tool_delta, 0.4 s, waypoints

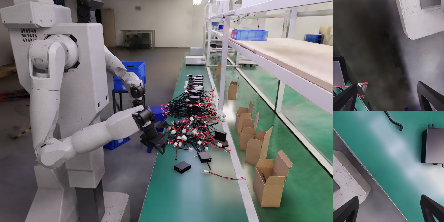R -47 581 1048, 25 94 25, 72 -1 -70, 74. L -158 573 1308, 0 100 0, -92 0 40, 74. Base. Head 0 36. Camera 685, 0 34 94, 100 0 0

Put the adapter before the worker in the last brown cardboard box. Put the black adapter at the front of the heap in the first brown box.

R500500500500500500501 L500500500500500500501 B519500500
